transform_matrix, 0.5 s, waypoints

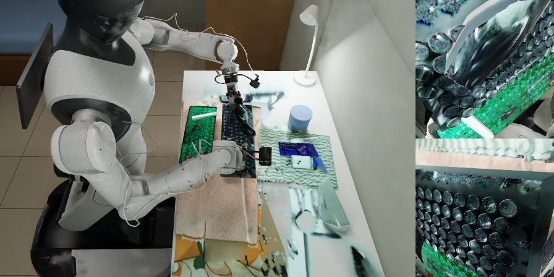R 446 16 74, 41 49 -77, -2 -84 -54, 120. L 418 292 85, 15 -65 -74, -22 -75 62, 120. Camera 290 -731 1116, 1 64 -77, 100 0 1
right matrix: 0.912 -0.024 0.410 0.446 -0.242 -0.838 0.488 0.016 0.332 -0.544 -0.770 0.074; gripper: 0.120
left matrix: 0.963 -0.223 0.153 0.418 -0.070 -0.752 -0.655 0.292 0.261 0.620 -0.740 0.085; gripper: 0.120

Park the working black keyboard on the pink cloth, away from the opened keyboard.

right matrix: 0.917 -0.005 0.400 0.444 -0.230 -0.825 0.517 -0.046 0.327 -0.566 -0.757 0.083
left matrix: 0.958 -0.239 0.157 0.416 -0.072 -0.731 -0.679 0.205 0.277 0.639 -0.718 0.095
